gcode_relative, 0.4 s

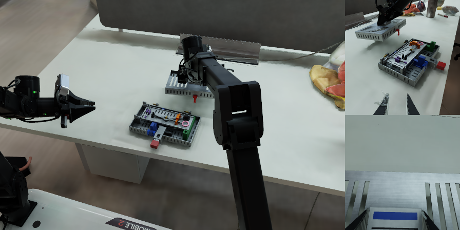R 574 -29 89, 70 10 -71, 14 -99 0, 54. L 319 246 106, 52 -84 -17, -85 -53 1, 18. Camera -213 -181 690, 68 21 -70, 30 -95 0

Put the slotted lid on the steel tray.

T1 G91 G1 X-38.2 Y22.5 Z23.8 A1.1 B4.0 C-1.4 S13.1
T2 G91 G1 X0.0 Y0.0 Z0.0 A0.0 B0.0 C0.0 S18.9
